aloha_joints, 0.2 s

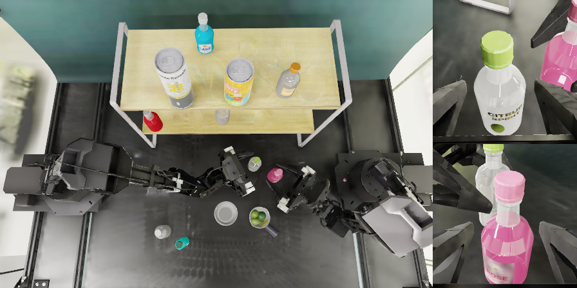R joints 38 32 65 77 -83 7, 23 -176 49, 62 77 -15, 78 -63 2, 56. L joints -4 37 16 -48 -41 30, 59 -115 50, 43 -84 -34, -89 -45 -1, 56. Camera -117 -4 894, 27 2 -96, 0 -100 -2
[-0.069, 0.642, 0.276, -0.843, -0.717, 0.517, 0.82, 0.666, 0.564, 1.133, 1.339, -1.453, 0.114, 0.83]

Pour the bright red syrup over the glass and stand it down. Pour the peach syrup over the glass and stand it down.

[-0.069, 0.642, 0.276, -0.843, -0.717, 0.517, 0.88, 0.666, 0.564, 1.133, 1.339, -1.454, 0.114, 0.90]
